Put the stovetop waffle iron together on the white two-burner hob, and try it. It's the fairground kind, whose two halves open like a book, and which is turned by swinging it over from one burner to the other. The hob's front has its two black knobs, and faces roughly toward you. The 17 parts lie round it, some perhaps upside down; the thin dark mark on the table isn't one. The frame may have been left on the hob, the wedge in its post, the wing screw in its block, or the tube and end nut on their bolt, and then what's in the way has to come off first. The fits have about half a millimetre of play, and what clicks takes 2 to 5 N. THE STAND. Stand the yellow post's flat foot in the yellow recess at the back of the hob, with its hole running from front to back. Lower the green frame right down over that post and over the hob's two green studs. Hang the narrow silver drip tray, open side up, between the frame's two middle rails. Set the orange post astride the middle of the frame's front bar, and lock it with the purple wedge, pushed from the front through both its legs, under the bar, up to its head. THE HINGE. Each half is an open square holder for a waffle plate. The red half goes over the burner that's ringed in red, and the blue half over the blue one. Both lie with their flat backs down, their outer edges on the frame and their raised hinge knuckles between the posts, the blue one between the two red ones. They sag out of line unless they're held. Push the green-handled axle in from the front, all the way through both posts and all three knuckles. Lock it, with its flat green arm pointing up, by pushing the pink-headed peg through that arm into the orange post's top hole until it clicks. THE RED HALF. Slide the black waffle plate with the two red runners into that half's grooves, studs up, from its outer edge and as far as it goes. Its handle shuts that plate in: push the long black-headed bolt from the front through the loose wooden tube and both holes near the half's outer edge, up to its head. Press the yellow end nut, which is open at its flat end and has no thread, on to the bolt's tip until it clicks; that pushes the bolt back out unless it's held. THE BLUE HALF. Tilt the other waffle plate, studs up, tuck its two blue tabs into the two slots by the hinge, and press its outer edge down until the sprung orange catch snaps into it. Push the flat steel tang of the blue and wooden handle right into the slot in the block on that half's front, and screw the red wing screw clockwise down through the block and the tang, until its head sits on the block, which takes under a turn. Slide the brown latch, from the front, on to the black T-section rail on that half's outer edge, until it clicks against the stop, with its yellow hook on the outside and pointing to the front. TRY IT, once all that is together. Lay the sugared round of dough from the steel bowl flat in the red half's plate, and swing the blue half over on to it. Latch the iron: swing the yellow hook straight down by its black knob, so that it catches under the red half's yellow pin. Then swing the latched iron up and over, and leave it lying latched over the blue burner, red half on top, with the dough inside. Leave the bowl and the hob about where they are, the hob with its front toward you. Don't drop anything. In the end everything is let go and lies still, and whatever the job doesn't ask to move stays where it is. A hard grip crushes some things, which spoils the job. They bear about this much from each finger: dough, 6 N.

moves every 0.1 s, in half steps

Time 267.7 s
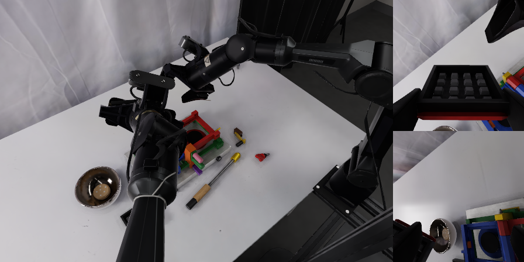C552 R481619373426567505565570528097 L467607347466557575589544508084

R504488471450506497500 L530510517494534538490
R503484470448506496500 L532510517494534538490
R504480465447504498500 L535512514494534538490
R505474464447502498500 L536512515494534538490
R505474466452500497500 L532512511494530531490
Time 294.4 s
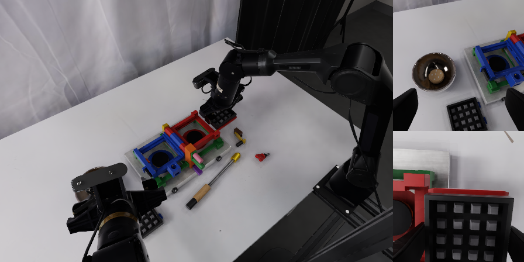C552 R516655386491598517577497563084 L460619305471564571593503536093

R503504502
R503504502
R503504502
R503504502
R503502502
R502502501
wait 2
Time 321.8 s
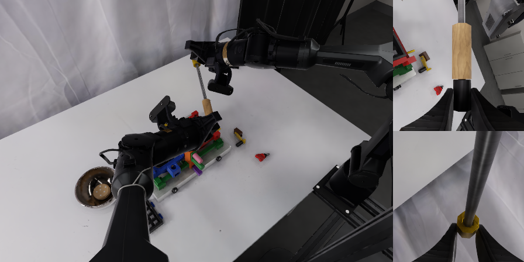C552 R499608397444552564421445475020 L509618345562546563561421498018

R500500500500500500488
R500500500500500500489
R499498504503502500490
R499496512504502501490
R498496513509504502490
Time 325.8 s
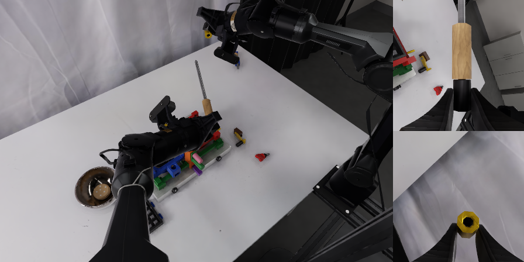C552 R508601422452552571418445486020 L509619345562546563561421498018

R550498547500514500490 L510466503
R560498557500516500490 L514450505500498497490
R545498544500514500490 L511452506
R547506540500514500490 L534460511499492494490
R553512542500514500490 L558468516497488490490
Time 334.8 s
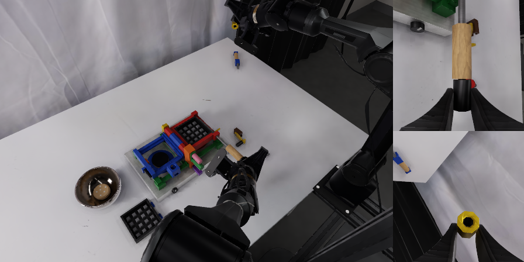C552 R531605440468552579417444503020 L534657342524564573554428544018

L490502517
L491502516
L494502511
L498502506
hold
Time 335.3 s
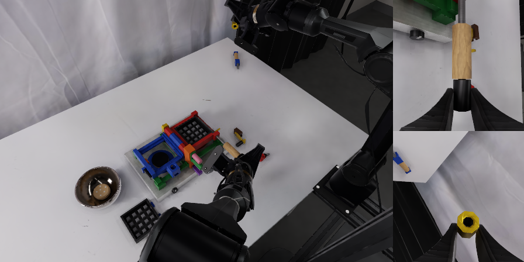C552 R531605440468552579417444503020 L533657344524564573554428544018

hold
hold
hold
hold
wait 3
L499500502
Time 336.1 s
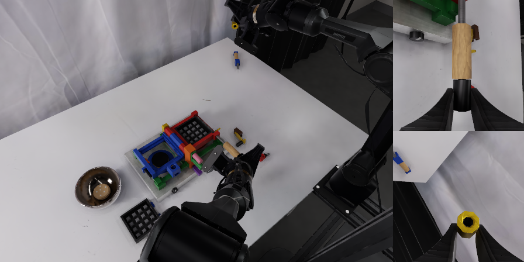C552 R531605440468552579417444503020 L533657344524564573555429544018

L496502505498500499490
L494500508
L493500510
L491502508
L491502508
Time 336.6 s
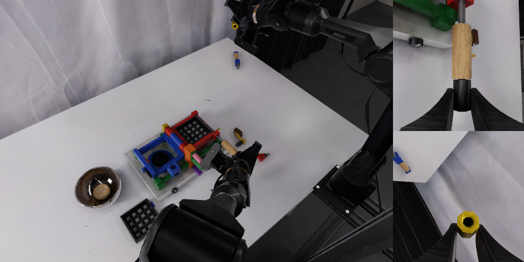C552 R531605440468552579417444503020 L531657346524563573554428544018

L491502508
L491502508
L490502510
L489502512
L488502509
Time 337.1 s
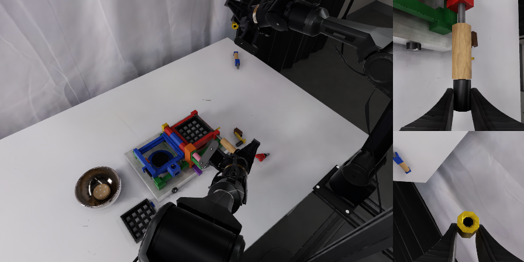C552 R531605440468552579417444503020 L531657347526563573554428544018

L488502506
L488502506
L488502506
L488502506
L488502506
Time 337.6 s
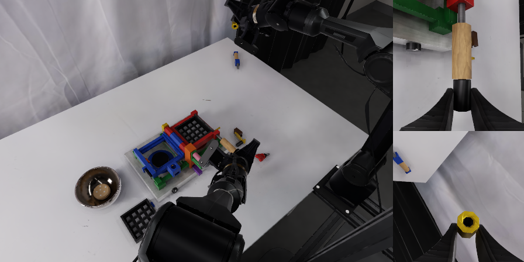C552 R531605440468552579417444503020 L531657348526564572554428544018

L488502506
L489502504
L491502506
L491500506
L491500506
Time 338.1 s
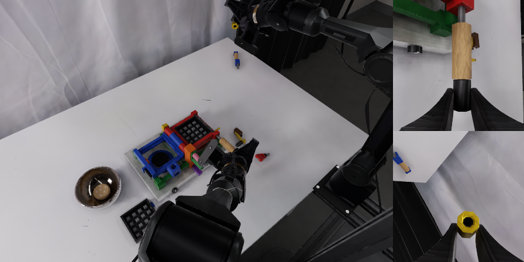C552 R531605440468552579417444503020 L530657348525564572555429544018

L493500502
L504498495
L504498495
L504498495
L502498497
L502498497
L502498497
L502498497
L502498497
L502498497
L502498497
hold
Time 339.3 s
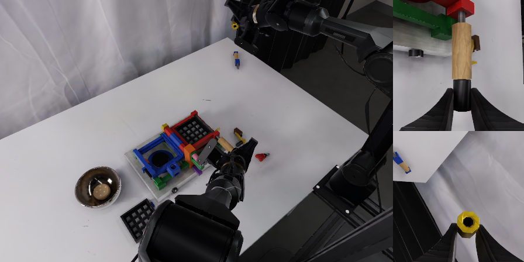C552 R531605440468552579417444503020 L530657349525564572555429544018

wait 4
L498500503498500499490
L494500508
L492500511
L488500516498500499490
L487502518
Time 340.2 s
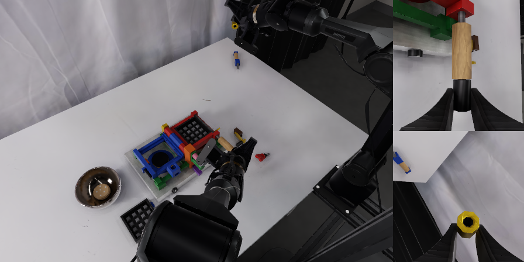C552 R531605440468552579417444503020 L529657349526564572554428544018

L484502521496502499490
L484502521
L483504522
L487506518
L488508516
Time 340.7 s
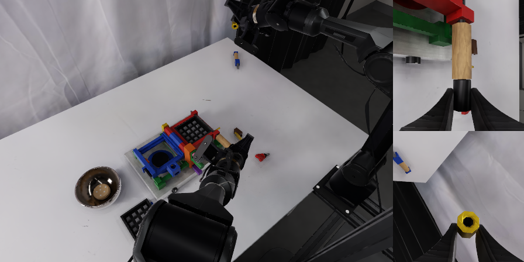C552 R531605440468552579417444503020 L528656351528564572553428544018

L489508514
L490508513
L492508511
L490508510
L492508507
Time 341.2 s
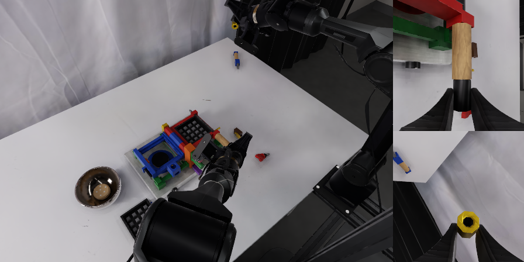C552 R531605440468552579417444503020 L527656352527564572553428545018

L495506504
L496506502
L497506500
L497506500
L496504499
L497504500
L496504499
L497502500
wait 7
R475514504506494502490
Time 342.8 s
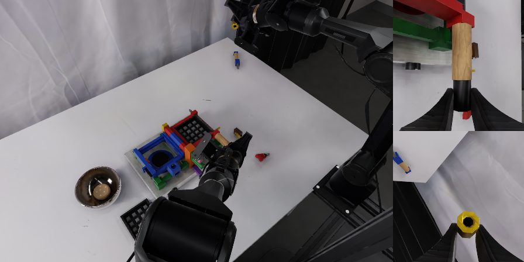C552 R531605440468552579417444503020 L527657352527565571554429545018

R448528509513486502490
R448530509510486503490
R436548502507480500490
R431560496506476502490
R420566493506472502490
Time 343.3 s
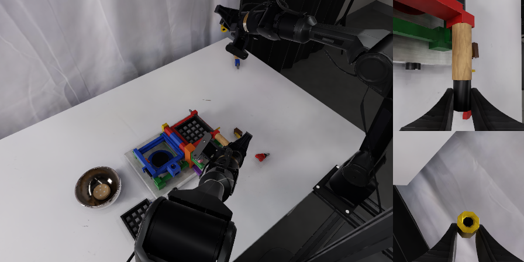C552 R520609441458544579419442489020 L527657352527565571554429545018

R438556493503476502490
R439558484502476501490
R438560476499474502490
R430570470498470503490
R445562474496476502490
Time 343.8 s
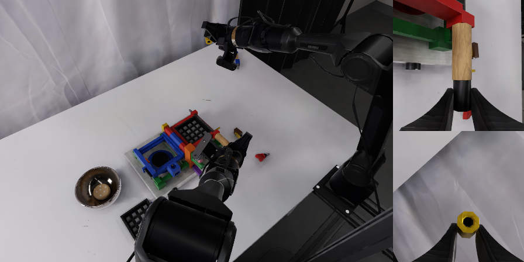C552 R508618438444542572423441475020 L527657352527565571554429545018

R448564469494476501490
R449566462493474500490
R443574452490470500490
R454564461490476500490
R458566456488476499490
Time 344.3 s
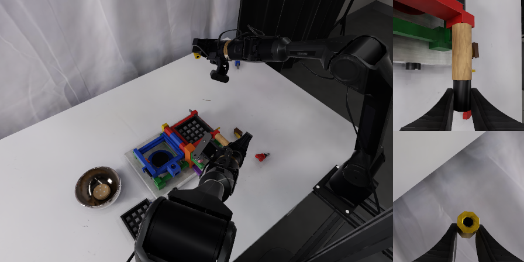C552 R499627432433543561429439464020 L527657352527565571554429545018

R460568450487474498490
R457578440484470498490
R466568449487476498490
R471568446484476498490
R472570441482476497490
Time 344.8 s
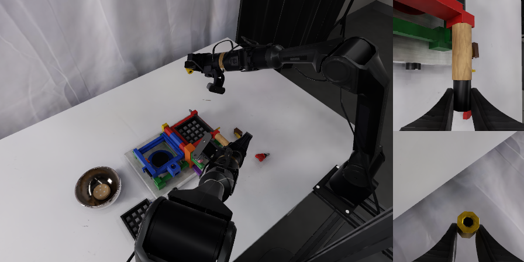C552 R492636423424546546435437457020 L527657352527565571554429545018

R470578433480472497490
R478568446484478495490
R483568442482478494490
R487566440481478496490
R488566436479478494490
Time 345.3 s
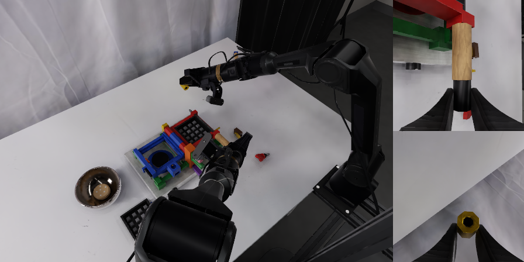C552 R488646412419551529441434453020 L527657352527565571554429545018

R491560446482482494490
R495552454484486495490
R500546457486488495490
R502542461486490495490
R502540464488492496490
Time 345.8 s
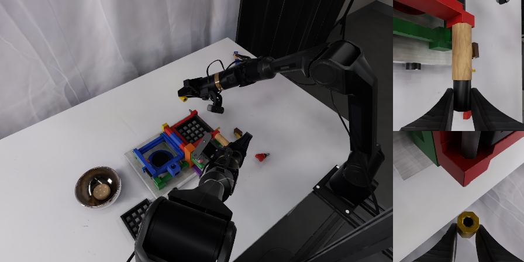C552 R486651405418554519444432453020 L527657352527565571554429545018

R503534472490494497490
R506530475492496497490
R510524477492498497490
R512520477494498498490
R512514477494498501490
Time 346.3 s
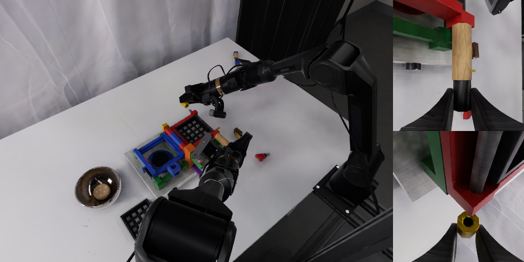C552 R488655402419556516443432453020 L527657352527565571554429545018

R510506480
R505502484
R503500490
R502502491
R502502491
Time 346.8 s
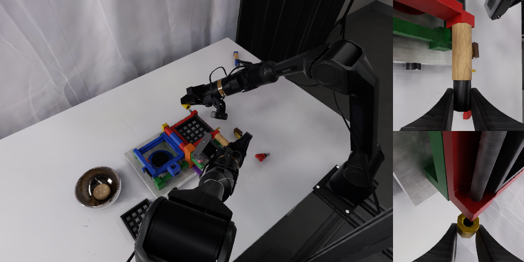C552 R489655400419556515444432453020 L527657352527565571554429545018

R502504491
R500502493
R501502496
hold
hold
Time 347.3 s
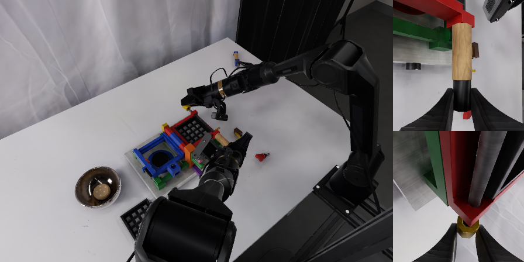C552 R489656399418556514445431454020 L527657352527565571554429545018

hold
hold
R502498497502502501490
R505496496502504504490
R506496495502504504490
R506498495
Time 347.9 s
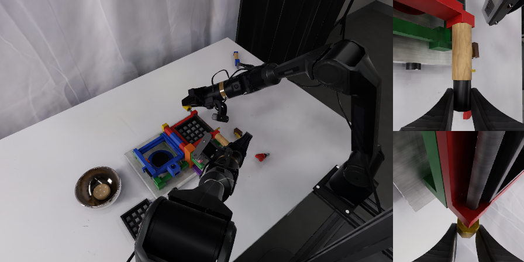C552 R490655398418554516445430455020 L527657352527565571554429545018

R508500493
R506500492
R507500490
R507498490
R506498495
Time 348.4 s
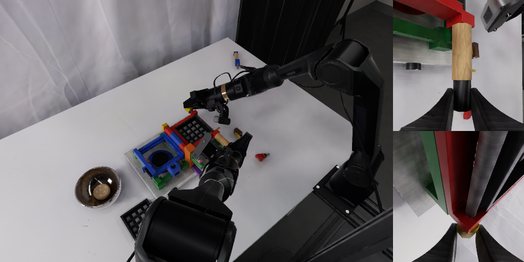C552 R491655396418555516445430455020 L527657352527565571554429545018

hold
hold
hold
hold
R502498497 L499500502
R506498492 L498500503500500497490
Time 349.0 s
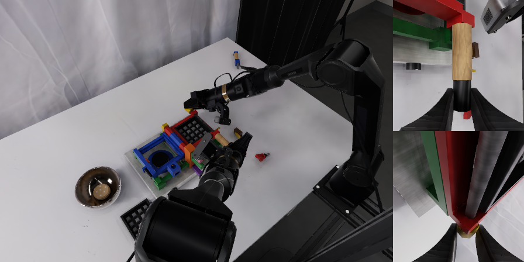C552 R491655396418554516445430455020 L527657352527565571554429545018

R508498489 L496500505
R511500486498498499490 L497500508
R511500486 L497500508
R510500487 L498500506
R510500487 L497498508
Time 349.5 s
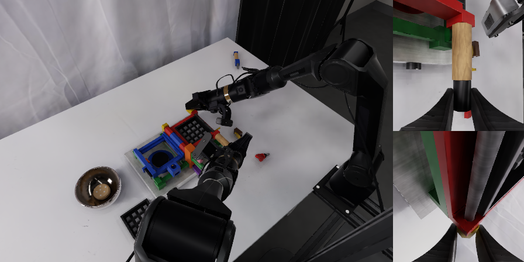C552 R493655395418554516445430455020 L527657352528565570555429544018

R508500489 L497498508
R507500488 L495498506
R507500488 L495498506
R506500489 L494498508
R507502490 L496498509
R506502489 L494498508
R506500489 L495498506
R506502489 L495498506
R506502489 L494498508
R506500489 L494498508
R506502489 L495498506
R506502489 L495498506
R504502498 L499496504
R502504504500498497490 L504496501501498496490
R500502503500498497514 L504496501501498496514
R500502500500498497509 L504496501501498496509
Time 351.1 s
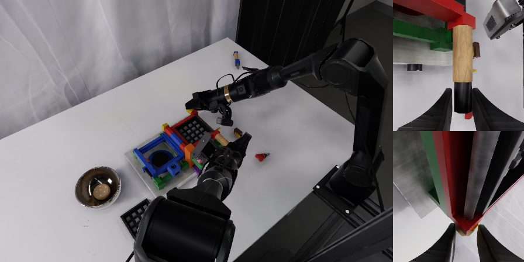C552 R493655394418555516444430455027 L525657353527565571554429545024

R502502501500498497505 L506496499500498497505
L528496493
R499502504 L530500490501506498500
R500500507 L531500488500508500500
R501500506 L528500489500508500500
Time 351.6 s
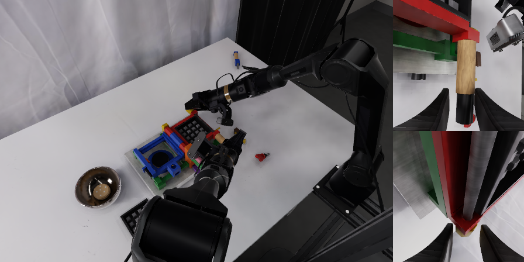C552 R493655394418555515445430455029 L524657354525565571552428547026

R519490502 L515488476500506500500
R534480498 L499474464
R516464515500514503540 L472456464503500502500
R492458531499526504540 L451444468505496506500
R472462541498532506540 L437440480508494509500
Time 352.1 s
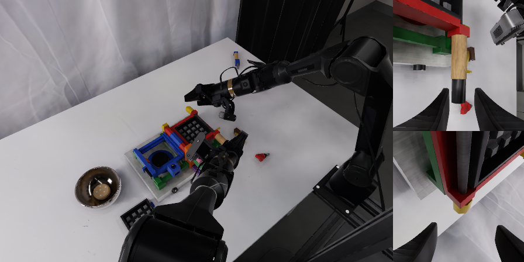C552 R495649398419554522442430458069 L522650349525564573553428545026

R462464544496536505536 L426442489510492513500
R459468542494534505524 L422446491512490511500
R470486530493526502509 L442462491508494509500
R472494524492526501500 L441462488507492508500
R472498521489528502500 L436458485507492510500
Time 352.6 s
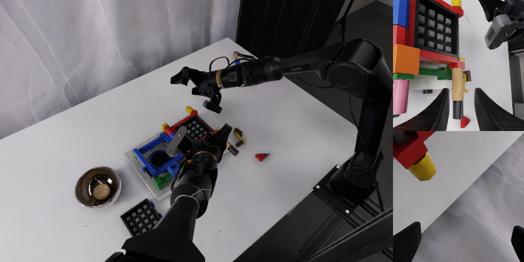C552 R487641405422550537439427470099 L509640349517560578555428543026

R466492522488530503500 L426452482508490513500
R475498514489524502500 L444464485507494510500
R476500509486522502500 L444464481506494512500
R474500505483524502500 L439462474508492513500
R469498504482528504500 L429454472508490516500
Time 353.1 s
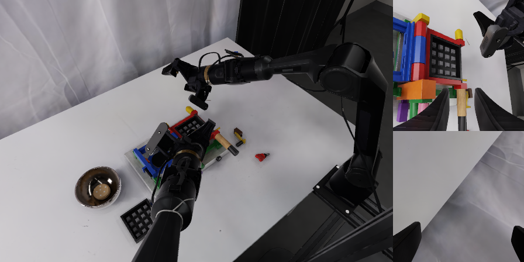C552 R481636408426550546439423485099 L496631346509556582557429542026

R477502500484522501500 L445464476508494513500
R479504494484522501500 L446466472508492513500
R477506490480522500500 L441464466506492515500
R472504487476524502500 L432456461507490518500
R478508486482518501500 L448466469505492514500
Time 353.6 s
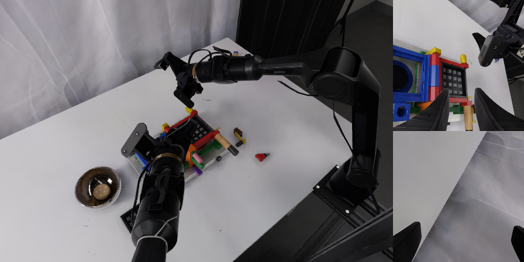C552 R475633407432552551441419503099 L485622341499551586560432542026

R480510477480516500500 L448468466505492514500
R479512472478518499500 L444468458505490516500
R475510466474520501500 L434462451506488519500
R480512473477516500500 L452470461505492516500
R481514466476514499500 L454472458505492516500
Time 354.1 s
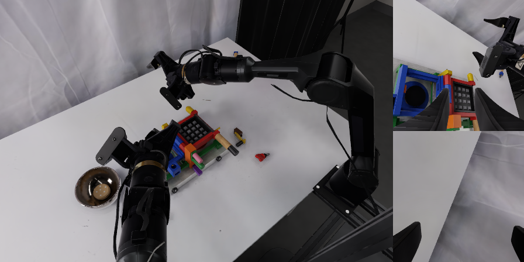C552 R471631402436556552444419519099 L474615335488546588563436543026

R480516457474514498500 L450470450504490518500
R478516449471514498500 L442466441504486521500
R482518457477510498500 L456474455504490515500
R481518446474510498500 L457476450502490517500
R478518436471510496500 L456474442503488520500
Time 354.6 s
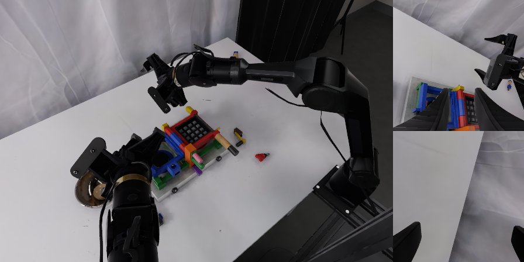C552 R466631394439563548448422535099 L464608326476541588567442545026

R477518430466512495500 L454472435503486520500
R478518419464510495500 L460476440502488517500
R481520408462506494500 L467482448501490516500
R482520407463506492500 L474486455500490513500
R485522404464504491500 L486494469500494507500
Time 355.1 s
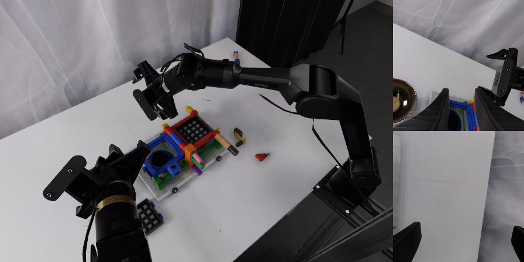C552 R462630379442573536450433555099 L457602316465536587570448549026

R488522403464502491500 L493500482
R490522400466500489500 L497504490
R494522425474498491500 L499504492
R496526425474498491500 L499504492
R497530418474496491500 L499504494
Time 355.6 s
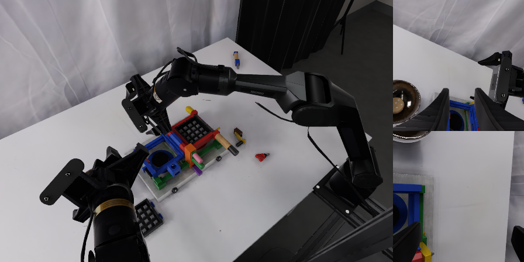C552 R460631363444580523448445566099 L456602314464536586570449550026

R495534406471496488500 L499504494
R498530426477496490500
R497532420478494489500
R500538417477494488500
R500542407472494487500
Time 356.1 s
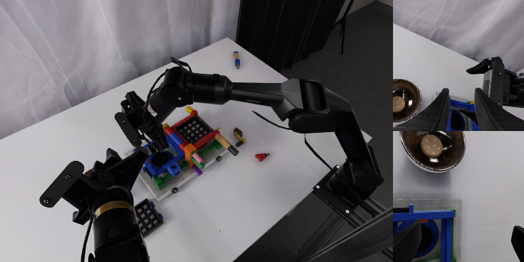C552 R459635349447585509445458572099 L456603314464536586570449550026

R502538427478496489500
R504542425478494489500
R504546421478494489500
R506556412475494486500
R509552432481494486500
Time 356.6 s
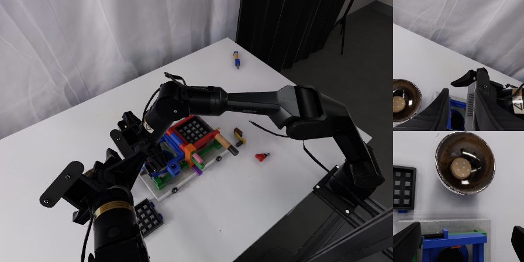C552 R458640335451587496442470576099 L456603314464536586570449550026

R510560430481496486500
R512564427481496486500
R512570417478496486500
R508558436484498488500
R510556437484498488500
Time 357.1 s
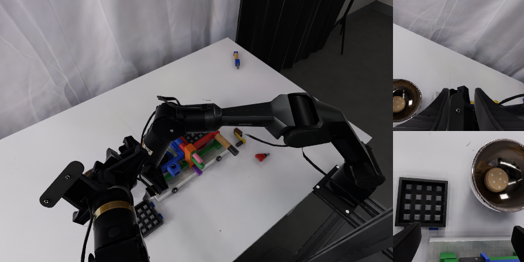C552 R460649322457589485439483577099 L456603314464536586570449550026

R510552443484498488500
R510552443483498490500
R511550448484500491500
R511542458489500492500
R509536464490500493500
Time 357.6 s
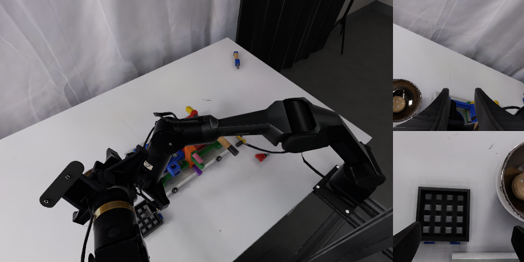C552 R461655315461589478439492579099 L456603314464536586570449550026

R508532469492498494500
R508530469492498494500
R509530472493498492500
R510530473493498492500
R509530474495498494500
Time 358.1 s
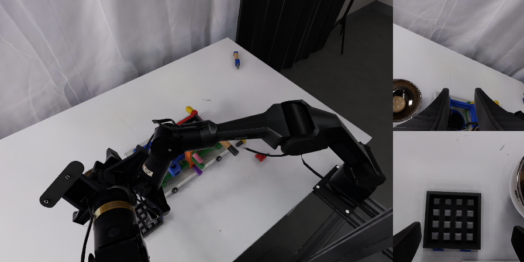C552 R462658311462589475439496579099 L456603314464536586570449550026

R509528474495500494500
R508526479495500494500
R508522483496500495500
R508520486
R507518488
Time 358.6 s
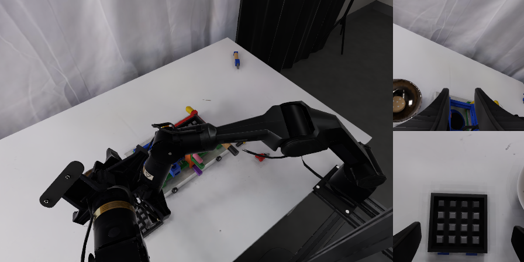C552 R462659309463589474439498579099 L456603314464536586570449550026

R506518489
R506516489
R506514489
R505510494
R502506497
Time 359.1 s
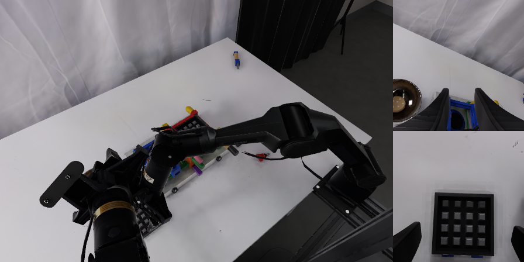C552 R463661308465590473439499579099 L456603314464536586570449550026

hold
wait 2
R495510496
R490522493499498502500
R487528490
R486526489
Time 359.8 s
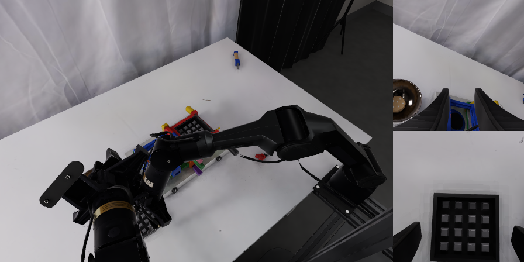C552 R463666307465590473439501579099 L456603314464536586570449550026

R486512492
R486506492
R486504495
R486504495
R489506494
